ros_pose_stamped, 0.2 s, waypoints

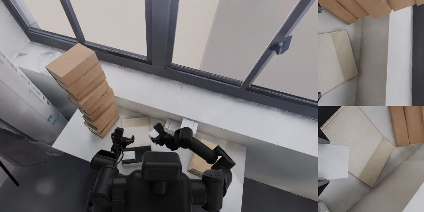R 378 30 163, 46 48 -75, 72 -70 0, 52. L 359 235 221, 81 -9 -58, -13 -99 -4, 107. Camera -84 15 1325, 52 0 -85, 5 -100 3
right_pose: {position: {x: 0.3779, y: 0.0300, z: 0.1631}, orientation: {x: -0.861, y: -0.363, z: -0.327, w: 0.140}}
right_gripper: {position: 0.0525}
left_pose: {position: {x: 0.3591, y: 0.2353, z: 0.2208}, orientation: {x: 0.885, y: -0.068, z: 0.461, w: 0.013}}
left_gripper: {position: 0.1066}

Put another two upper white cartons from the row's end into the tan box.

right_pose: {position: {x: 0.3491, y: 0.0522, z: 0.1632}, orientation: {x: -0.808, y: -0.469, z: -0.307, w: 0.179}}
right_gripper: {position: 0.0418}
